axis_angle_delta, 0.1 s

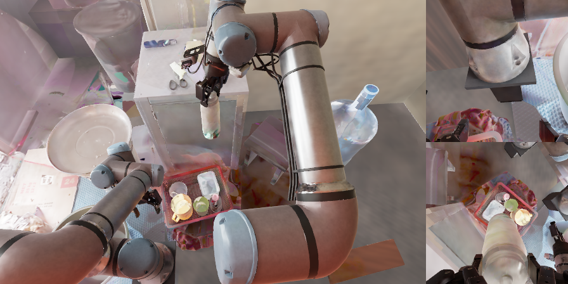R 412 -30 676, -3 18 -98, -76 64 14, 59. L 177 251 263, -57 -22 -79, -3 97 -25, 88. Camera -101 -24 1202, 55 -1 -83, -5 -100 -2

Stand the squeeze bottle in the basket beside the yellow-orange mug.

right position: -2.4 3.5 -10.3; rotation: 0.08 0.24 0.97 12.4; gripper: 1.9
left position: 0.0 0.0 0.1; rotation: -1.00 0.00 0.08 0.1
